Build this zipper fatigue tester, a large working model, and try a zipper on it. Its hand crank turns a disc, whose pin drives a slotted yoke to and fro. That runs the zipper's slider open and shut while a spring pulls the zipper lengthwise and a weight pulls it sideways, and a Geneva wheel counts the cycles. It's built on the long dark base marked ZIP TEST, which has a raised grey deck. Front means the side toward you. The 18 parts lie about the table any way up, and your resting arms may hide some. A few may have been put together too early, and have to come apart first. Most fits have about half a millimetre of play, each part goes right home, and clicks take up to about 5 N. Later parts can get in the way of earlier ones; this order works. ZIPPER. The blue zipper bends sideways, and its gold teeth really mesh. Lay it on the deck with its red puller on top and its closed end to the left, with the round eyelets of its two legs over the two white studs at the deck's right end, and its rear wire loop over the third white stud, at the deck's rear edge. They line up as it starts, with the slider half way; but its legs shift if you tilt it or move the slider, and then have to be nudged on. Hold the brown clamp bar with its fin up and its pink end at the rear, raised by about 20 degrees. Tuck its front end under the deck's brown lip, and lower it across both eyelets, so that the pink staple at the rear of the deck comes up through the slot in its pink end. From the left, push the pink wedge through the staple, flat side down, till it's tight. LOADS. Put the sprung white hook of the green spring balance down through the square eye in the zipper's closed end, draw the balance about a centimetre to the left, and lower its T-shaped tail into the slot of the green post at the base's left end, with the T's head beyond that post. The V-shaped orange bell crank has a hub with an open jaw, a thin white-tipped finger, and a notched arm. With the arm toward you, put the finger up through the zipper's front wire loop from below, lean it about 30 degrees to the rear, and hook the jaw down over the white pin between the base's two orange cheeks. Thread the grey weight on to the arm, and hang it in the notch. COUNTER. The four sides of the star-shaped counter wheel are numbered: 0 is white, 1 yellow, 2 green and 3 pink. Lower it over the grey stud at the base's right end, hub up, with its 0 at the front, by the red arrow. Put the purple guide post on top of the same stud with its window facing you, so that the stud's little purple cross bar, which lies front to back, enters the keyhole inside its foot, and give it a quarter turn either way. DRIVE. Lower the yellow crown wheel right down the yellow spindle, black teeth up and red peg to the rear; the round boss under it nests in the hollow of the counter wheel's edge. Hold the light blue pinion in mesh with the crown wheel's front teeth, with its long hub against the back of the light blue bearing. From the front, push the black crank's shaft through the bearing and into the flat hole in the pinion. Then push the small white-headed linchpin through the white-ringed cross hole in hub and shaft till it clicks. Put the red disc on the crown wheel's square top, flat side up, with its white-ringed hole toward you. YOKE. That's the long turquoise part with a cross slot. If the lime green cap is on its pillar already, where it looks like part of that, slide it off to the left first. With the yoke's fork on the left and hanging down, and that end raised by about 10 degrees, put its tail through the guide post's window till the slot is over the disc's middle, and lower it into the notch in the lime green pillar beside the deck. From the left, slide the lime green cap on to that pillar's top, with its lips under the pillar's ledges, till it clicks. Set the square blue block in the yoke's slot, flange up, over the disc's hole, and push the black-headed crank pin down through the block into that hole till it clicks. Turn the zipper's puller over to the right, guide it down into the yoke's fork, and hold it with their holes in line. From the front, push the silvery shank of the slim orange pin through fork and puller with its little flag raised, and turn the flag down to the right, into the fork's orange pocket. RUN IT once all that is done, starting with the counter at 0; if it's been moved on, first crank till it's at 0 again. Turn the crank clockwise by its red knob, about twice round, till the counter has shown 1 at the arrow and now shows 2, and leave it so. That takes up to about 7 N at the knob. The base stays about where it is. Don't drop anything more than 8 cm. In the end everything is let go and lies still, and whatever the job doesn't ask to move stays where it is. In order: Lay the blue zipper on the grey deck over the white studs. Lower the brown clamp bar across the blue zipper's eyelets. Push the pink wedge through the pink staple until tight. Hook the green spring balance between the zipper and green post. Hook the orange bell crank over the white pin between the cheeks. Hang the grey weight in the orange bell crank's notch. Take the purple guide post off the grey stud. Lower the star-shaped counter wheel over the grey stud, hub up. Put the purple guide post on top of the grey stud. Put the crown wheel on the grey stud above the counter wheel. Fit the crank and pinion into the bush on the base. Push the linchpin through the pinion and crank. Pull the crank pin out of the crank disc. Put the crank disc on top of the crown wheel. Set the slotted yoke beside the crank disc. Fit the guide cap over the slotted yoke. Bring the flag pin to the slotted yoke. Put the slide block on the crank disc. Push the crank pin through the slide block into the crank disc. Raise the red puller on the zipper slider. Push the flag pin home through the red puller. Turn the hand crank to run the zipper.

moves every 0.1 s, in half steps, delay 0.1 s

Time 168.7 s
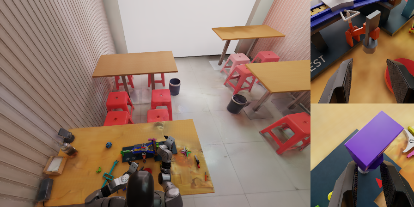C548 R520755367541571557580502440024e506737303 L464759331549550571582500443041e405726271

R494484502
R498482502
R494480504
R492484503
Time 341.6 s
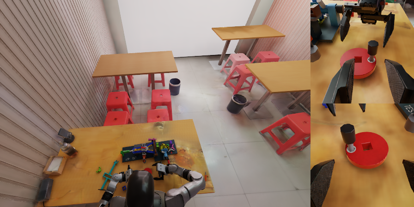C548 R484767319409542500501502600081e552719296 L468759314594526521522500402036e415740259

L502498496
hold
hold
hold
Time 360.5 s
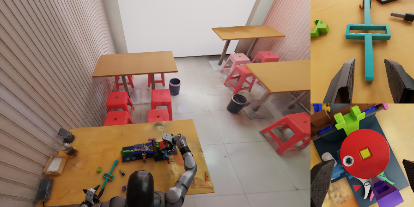C548 R510748364445581518528498596082e541702312 L397766298531543585594500466035e401712254

R509480493
R502490496
R496496500
R498496500
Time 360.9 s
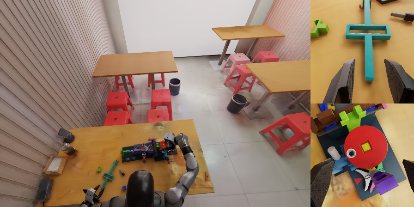C548 R512745363444581518528498596082e542700311 L397766298531543585594500466035e401712254

R498498500
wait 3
L503506512500500500490
L506512525502500500490
L512520531500500500495
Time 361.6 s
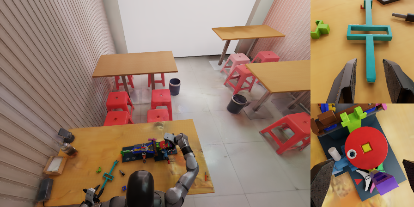C548 R512744363444581517528498596082e542699311 L397767300530542585594500467029e401712254

L514522533
L514522529
L514520527
L511514515
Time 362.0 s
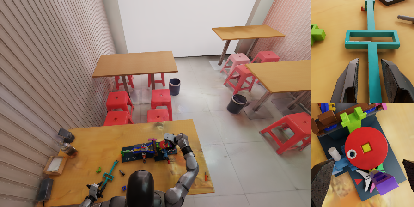C548 R512744363444581517528498596082e542699311 L399770306530542586594501467026e401714256

L506508506
hold
hold
L502500500500500500474
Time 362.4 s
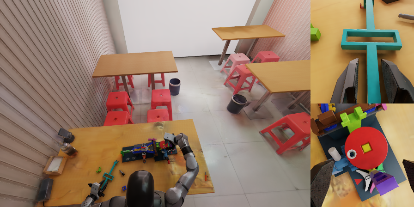C548 R512744363444581517528498596082e542699311 L400771307530543585594500467026e401715257

L502500500500500500474
L502498500500500500489
L500498500500500500489
L500498500500502500489
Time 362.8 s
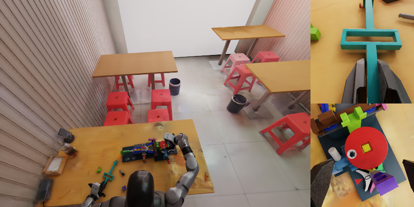C548 R512744363444581517528498596082e542699311 L400771307530543585594500467012e401715257

L500492500
L498486500
L500468502
L500456502
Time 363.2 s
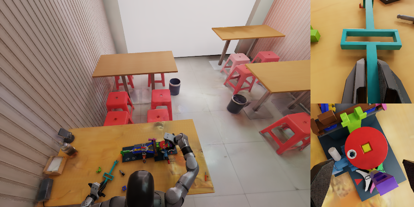C548 R512744363444581517528498596082e542699311 L400770307531544584594500465012e401713257

L500454506
L499460508504496498490
L500476506
L498486506
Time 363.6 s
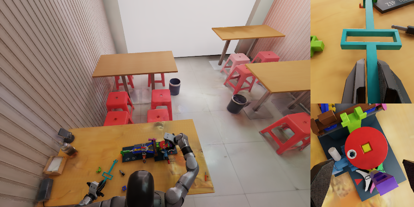C548 R512744363444581517528498596082e542699311 L401764307531545584594500465012e400707259

L498494504
L496496504
L496496504
L496496504
L496496502
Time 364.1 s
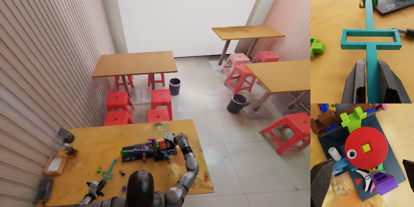C548 R512744363444581517528498596082e542699311 L401763307531544584594500466012e400706259

L498498502
hold
hold
hold
R498468496508492503469 L513476493500506498490
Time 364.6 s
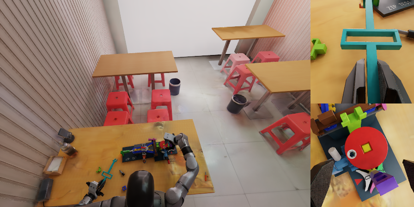C548 R512744363444581517528498596082e543699310 L400762307530543585594500466012e400705259

R496438494516484507469 L525454486498510494490
R492424479529464510483 L575458489493526485490
R486428467539448513500 L619476497488540477490
R487442453547440512500 L649498497487556481490
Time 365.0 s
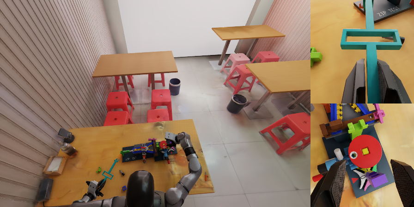C548 R512734361438576520516488598052e546696307 L406756306539544581591497458012e400699261

R490454449548440508500 L649510495489558487490
R490464441548438502500 L649514495496566498490
R493470437548440498500 L647514497502572506490
R499480428549440492500 L636510500513574515490
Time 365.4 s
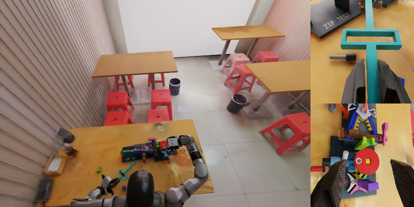C548 R512726353429569516484461591052e552695300 L432757308567544560570490429012e400698264

R502486424547438489500 L626508503519572519490
R502498418545436485500 L612504510528570524490
R506508414544434481500 L605500520536568529490
R510518415540438479500 L596492527544566531490
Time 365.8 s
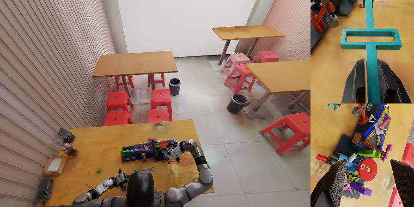C548 R513724340429570510451442565052e556694293 L454757310582546533534507406012e400705267

R510524419534438476500 L590486535550564534490
R509528436523454482500 L583476542555560536490
R507528454515466487500 L579470550561556537490
R506520476507484492500 L575460550564550535490
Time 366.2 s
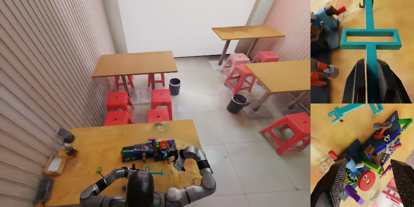C548 R515727328436577503428439533052e558692288 L471753317583554516492539408012e402715277

R503512488502492496500 L575452548566548535490
R502506494 L575442542568546533490
R502506496 L578434536570544533490
R502506496 L573442521566540531490
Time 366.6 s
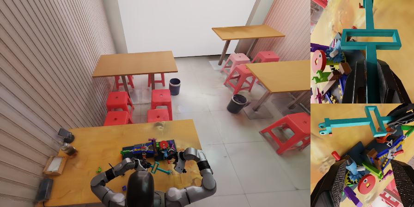C548 R515728326438578502425440527052e558692287 L485744325575564514456565438012e410718294

R500506498 L569448511562536529490
L554472506545526519490
L546488507533516512490
L525496508520508505490
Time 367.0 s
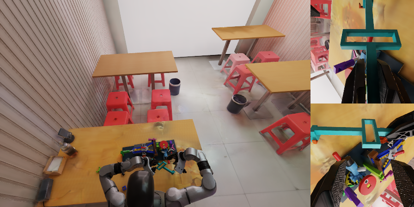C548 R516729326438578501425440527052e558692287 L497738325568571519436570470012e420713305

L515488509514504501490
L510484507508502499490
L510480507508502497490
L510480505508502497490
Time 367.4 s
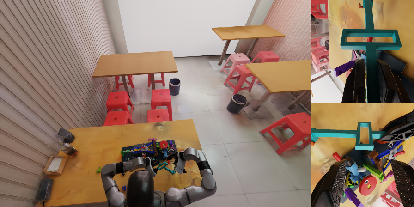C548 R516729326438578501425440528052e558692287 L498740326566572521433569473012e422713307

L512480503508502497490
L510482503506500496490
L506488502
L502494502
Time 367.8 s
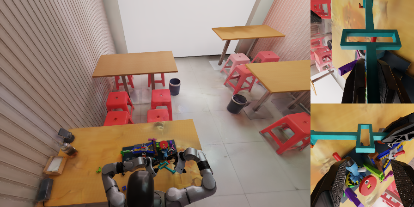C548 R516729326438578501425440528052e558692287 L499738326567571522434571476012e422713307

hold
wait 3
R492510501498500502490
R484520505498500502490
R478530504500500500495
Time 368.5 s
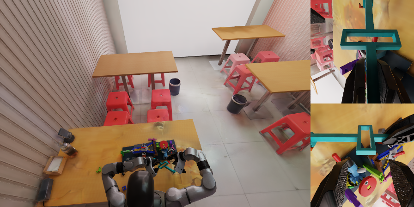C548 R515730326437578500425440528045e558692288 L499737326567570523434571476012e423713307

R474534502
R474532500
R476530502
R486518501
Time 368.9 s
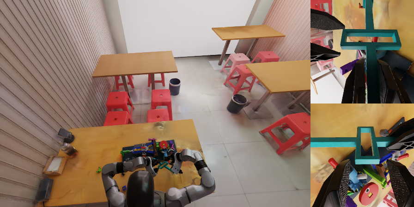C548 R510736327437578501426440529042e558694289 L499737326567570523434571476012e423713307

R494508502
hold
hold
R498500498500498500474
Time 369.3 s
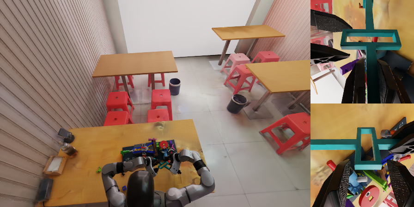C548 R509737327437578501425440529042e558695290 L499737326567570523434571476012e423713307

R498498498500498500474
R498498498500498500486
R498498498500498500487
R498500498500500500487
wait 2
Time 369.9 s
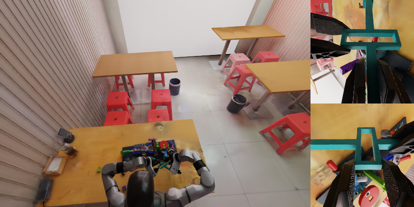C548 R509737327438578501425440529030e558695290 L499737326567570523434571476012e423713307

hold
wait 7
L500500500500500500514
L500500500500500500513
L500500500500500500510
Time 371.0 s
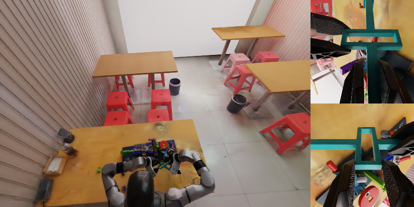C548 R509737327437578501425440528030e558695290 L499737326568570523434571476019e423713307

R506500506
R504500504
R504500504
L494494498
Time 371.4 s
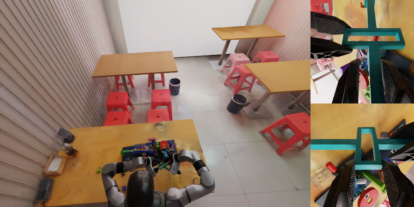C548 R509737327437578500425440528030e558695290 L499737326568570523434571476024e422713307

L486488495
L475474490
L467466486
L467464484
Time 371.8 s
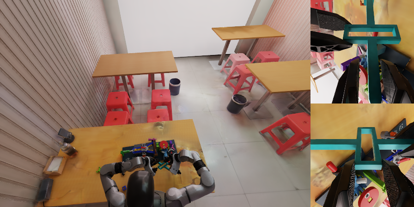C548 R509737327438578500425440528030e558695290 L496734326567570524434571476024e420711306

L469466484
L481478489
L492490493
L498500496
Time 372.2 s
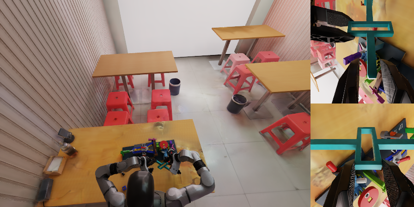C548 R509737327437578501425440528030e558695290 L492729324568570524434572476024e416709303

L496502498
L496502498
hold
hold
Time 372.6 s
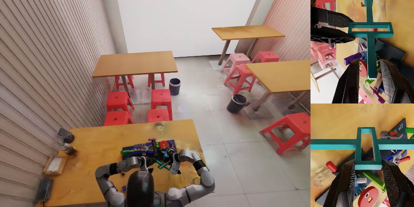C548 R509737327437578501425440528030e558695290 L492729324568570524434572477024e416709303

hold
hold
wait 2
R495490508493512510490 L470510500497492508512
R493478514488526521490 L438520499497482518512
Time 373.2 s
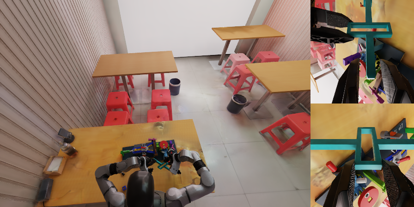C548 R509737327437578501426439529030e558695290 L491730324567570524434571476027e415708302

R486478525479546535490 L398534498494470528506
R482482531475558544490 L376542495494464534500
R477488534472562550490 L364546494491460535500
R479490537472564552490 L366546494491462535500
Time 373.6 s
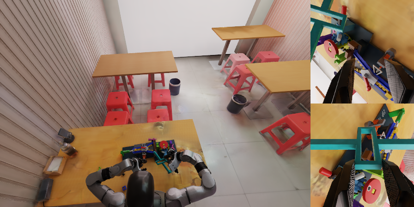C548 R507734331424564512451432554030e559694287 L471736324547582532429557459035e407704292

R479494537472564552490 L364546494491462535500
R481496537472566550490 L364546496493462538500
R481500537470564550490 L362546500493462538500
R481502535470564550490 L360548500493460538500
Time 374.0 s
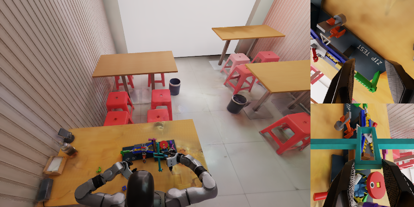C548 R504733338417543536500435576030e559694285 L446745323518592535431538439035e401698278

R481504535470564550490 L354548501493458540500
R482506533470564550490 L352548499493458540500
R484510531470564548490 L348548501493458540500
R486512529470562548490 L344548498493456542500
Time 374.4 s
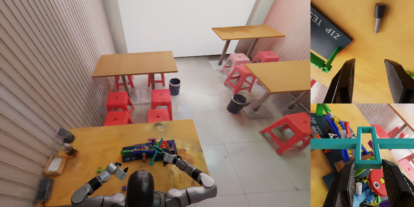C548 R500733344427527563548456576030e559697286 L421753323489594531441519421035e401696272

R486514527473558546490 L354544499495460540500
R486514527473556544490 L364540498493462538500
R488514525475556542490 L392528496496470530500
R488512525475556542490 L416520496496478524500
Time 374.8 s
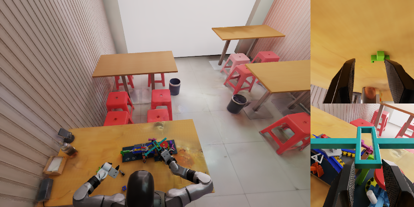C548 R497736350448521582582487556030e557706292 L398761323463590522458505409035e400699273

R488510525479552541490 L450510494497488516500
R490512525481550539490e462574529 L474504496497494508500
R496512522488540529490e465562517 L488500497
R501512518493530520490 L492502497
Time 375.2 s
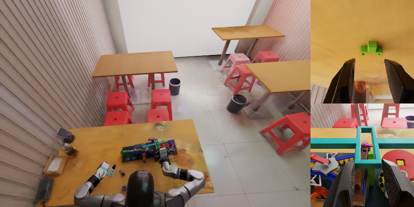C548 R494740354470526592595515526030e552717298 L391763323455588518465501406035e400701274

R501510510499514510490 L494502498
R498510504504504506490 L494502498
R502508502506500500490 L496500500
R498504500508498499490 L496500500
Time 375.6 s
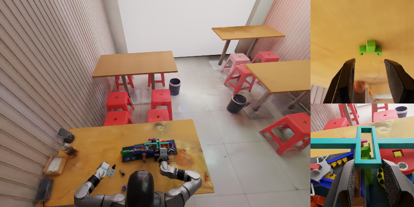C548 R495744356480528594597521515030e549723299 L390763323455588517465501406035e400701274

R498506498508498497490
R498506498508496497490
R494500498506496498490
R492492497506496500490
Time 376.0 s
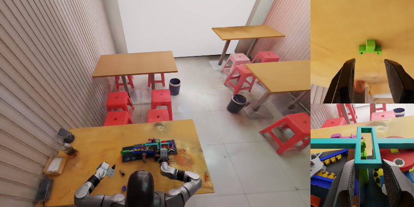C548 R497747356481528594597518514030e549724298 L390763323454587517465501406035e400701274

R490490497506496500490
R490490497506496502490
R490490497506496502490
R490488497506496502490
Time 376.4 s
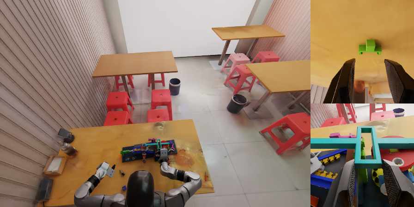C548 R497747357481528594597518514030e549724298 L390763323454587517465501406035e400701274

R492492497
R492494497
R496496498
hold
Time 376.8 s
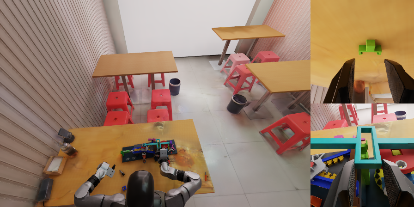C548 R496746356480525595597518516030e548724298 L390763323454587517465501406035e400701274

hold
hold
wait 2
R504500498498500498490
R504500498
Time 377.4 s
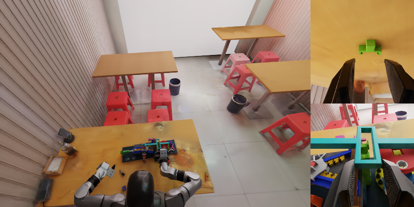C548 R496746356479525595597518516030e549724298 L390763323454587517465501406035e400701274

R504502498
R502504500
R502504500
R500504500
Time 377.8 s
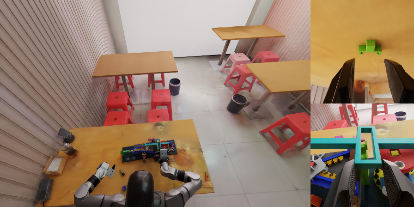C548 R496746356479525595597518516030e549723297 L390763323454587517465501406035e400701274

R500504500
R504504500498500498490
R506504500
R508502501
R508502501
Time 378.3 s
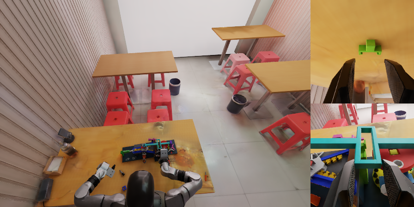C548 R497746356479526594597517517030e549723297 L390763323454587517465501406035e400701274

R508502503
R506500502
R510500505502502498490
R512502505
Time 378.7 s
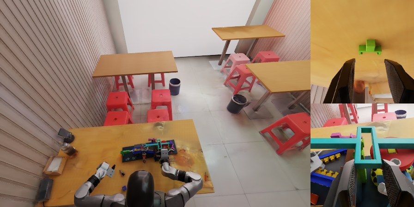C548 R498747356479527594597517517030e550723297 L390763323454587517465501406035e400701274

R514502503
R514502503
R514502503500502496490
R514502505
